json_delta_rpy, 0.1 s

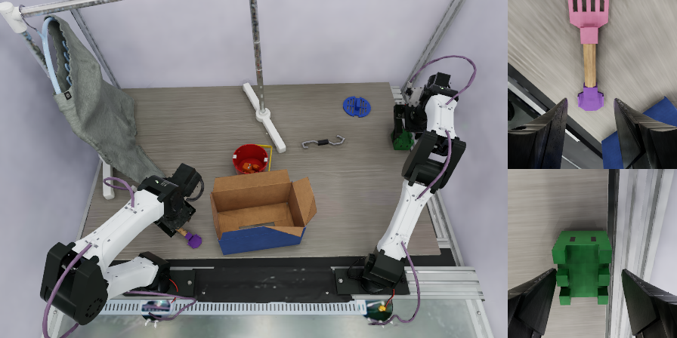R 488 -511 46, 34 -4 -94, -5 -100 2, 71. L 154 251 74, 20 27 -94, 80 -60 -1, 47. Camera -175 17 950, 51 1 -86, -1 -100 -2

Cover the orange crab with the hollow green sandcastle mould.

{"left": {"grip": 0.53}}
